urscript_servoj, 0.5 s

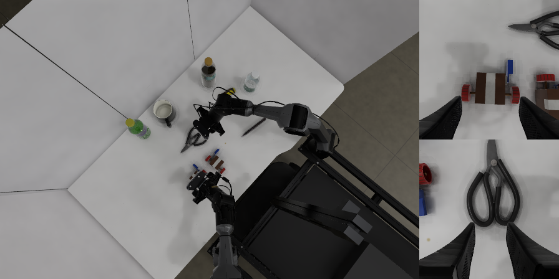R joints 30 124 -108 18 64 -64, 405 -11 76, 7 37 -93, 100 -6 5, 33. L joints -48 78 -45 34 46 -68, 265 166 90, 48 4 -88, 5 -100 -2, 64. Camera 245 132 1233, 10 -10 -99, -73 -69 0
servoj([0.5296, 2.1598, -1.8799, 0.3072, 1.1217, -1.1165]) # right
rq_move(171) # right
servoj([-0.8357, 1.3642, -0.7910, 0.5932, 0.8054, -1.1887]) # left
rq_move(92) # left

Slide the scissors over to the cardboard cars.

servoj([0.5317, 2.1786, -1.8978, 0.3250, 1.1206, -1.1405]) # right
rq_move(173) # right
rq_move(90) # left
